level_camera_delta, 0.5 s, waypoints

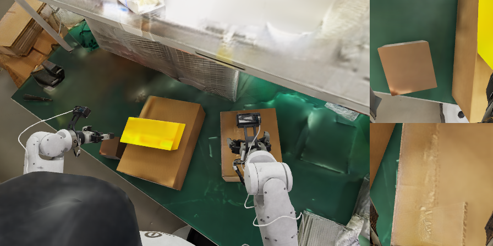R 18 792 296, -15 68 72, 99 16 5, 120. L -568 838 388, 30 84 46, 94 -19 -28, 119. Camera 1008, -22 88 42, 97 24 0

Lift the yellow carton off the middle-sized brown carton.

R307502520456483536500 L573471488460531476501
